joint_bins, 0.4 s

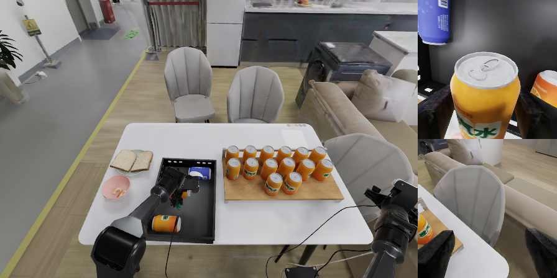R joints -45 62 -50 0 18 0, 247 -543 291, 61 -67 -44, -73 -69 4, 83. L joints -17 92 -67 11 53 60, 350 206 137, 32 7 -94, -94 -8 -32, 65. Camera -82 75 895, 70 0 -71, 1 -100 1

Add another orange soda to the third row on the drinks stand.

128 128 128 128 128 128 253 116 118 128 108 101 112 74
